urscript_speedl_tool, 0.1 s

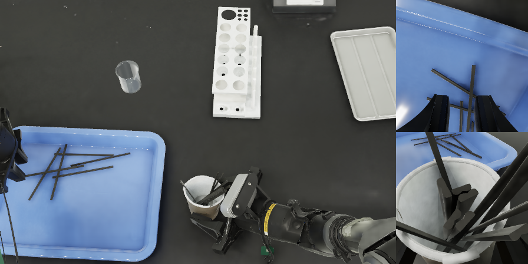R -14 818 307, -82 41 40, 45 2 89, 54. L -360 793 372, 6 100 -3, -18 4 98, 20. Camera 862, -3 87 48, 100 4 0

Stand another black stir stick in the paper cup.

speedl(in_tool([0.000, 0.000, 0.000, 0.00, 0.00, 0.00]), a=5) # right
rq_move(114) # right
speedl(in_tool([0.000, 0.000, 0.000, 0.00, -0.04, 0.00]), a=5) # left
rq_move(202) # left
